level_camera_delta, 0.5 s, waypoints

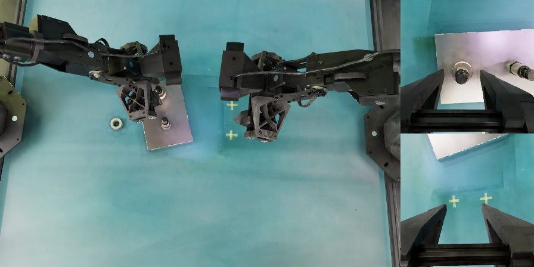R 94 654 200, -42 91 4, 12 1 99, 44. L -74 732 257, 40 92 6, 16 0 -99, 43. Camera 786, 3 97 22, 100 -3 0

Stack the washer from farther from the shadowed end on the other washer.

R500500500500500500501 L500499500500500499470
